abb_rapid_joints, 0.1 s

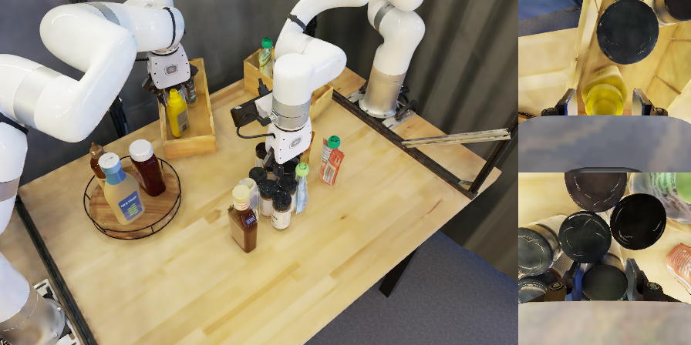R joints 159 -8 -150 52 -6 45 106, -67 -89 110, 0 0 -100, -4 -100 0, 42. L joints 10 35 24 96 -16 63 -41, 299 -4 133, 0 0 -100, -17 -99 0, 60. Camera -526 371 890, 49 -40 -78, -63 -77 0
T_ROB_R: MoveAbsJ [159.2,-7.7,-150.4,51.5,-6.2,45.1,105.9], vmax, fine, tool0;
T_ROB_R: g_MoveTo 42.3;
T_ROB_L: MoveAbsJ [10.3,35.2,24.3,96.0,-16.3,63.1,-41.3], vmax, fine, tool0;
T_ROB_L: g_MoveTo 59.8;

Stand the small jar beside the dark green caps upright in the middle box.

T_ROB_R: g_MoveTo 28.1;
T_ROB_L: MoveAbsJ [10.4,35.2,24.3,96.2,-16.4,63.3,-41.3], vmax, fine, tool0;
T_ROB_L: g_MoveTo 60.4;
